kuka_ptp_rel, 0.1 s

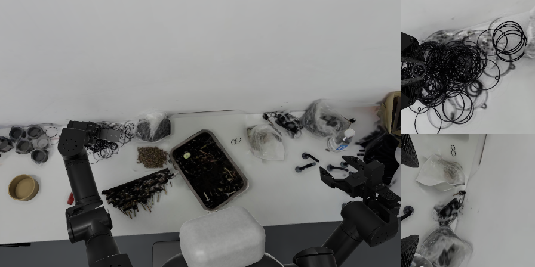R joints 3 -6 -48 -129 32 47 93, 374 -450 223, 76 30 -58, 36 -93 -1, 92. L joints -42 24 5 -50 -85 -27 -72, 592 454 62, 26 10 -96, -95 21 -24, 20. Camera 78 37 1341, 36 -2 -93, -7 -100 0

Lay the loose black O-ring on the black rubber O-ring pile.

L: PTP_REL {A1 -0.86, A2 0.03, A3 -0.50, A4 2.03, A5 -0.60, A6 0.04, A7 1.60}
L: GRIP(13.0)
